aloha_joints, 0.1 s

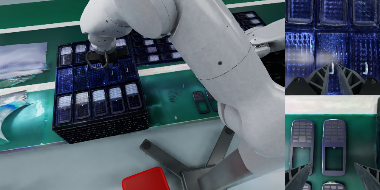R joints 4 -63 -32 -105 157 2 -58, 394 -44 58, 25 0 -97, 0 -100 0, 65. L joints 125 54 -68 -86 -134 28 -21, 415 481 183, 26 1 -97, 4 -100 0, 12. Camera -125 440 762, 55 -9 -83, -17 -99 -1
[2.182, 0.939, -1.184, -1.508, -2.334, 0.497, -0.374, 0.15, 0.064, -1.106, -0.550, -1.833, 2.740, 0.035, -1.015, 0.78]

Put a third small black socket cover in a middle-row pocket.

[2.150, 0.953, -1.171, -1.512, -2.330, 0.514, -0.385, 0.14, 0.064, -1.106, -0.550, -1.833, 2.740, 0.035, -1.015, 0.80]
